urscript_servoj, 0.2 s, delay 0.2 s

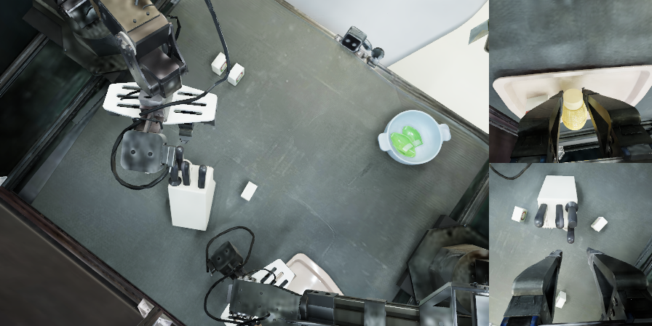R joints -14 -10 17 -15 71 51, 125 -142 217, 30 14 -94, 49 -87 3, 29. L joints 35 29 2 14 73 39, 270 174 32, 5 32 -95, -98 18 1, 24. Camera 159 27 763, -12 -8 -99, -58 81 0
servoj([-0.2405, -0.1808, 0.2918, -0.2579, 1.2411, 0.8912]) # right
rq_move(133) # right
servoj([0.6119, 0.5029, 0.0383, 0.2379, 1.2797, 0.6819]) # left
rq_move(158) # left

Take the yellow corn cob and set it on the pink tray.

servoj([-0.2455, -0.1681, 0.3051, -0.2561, 1.2296, 0.8921]) # right
rq_move(135) # right
servoj([0.6160, 0.5057, 0.0453, 0.2479, 1.2795, 0.6713]) # left
rq_move(204) # left
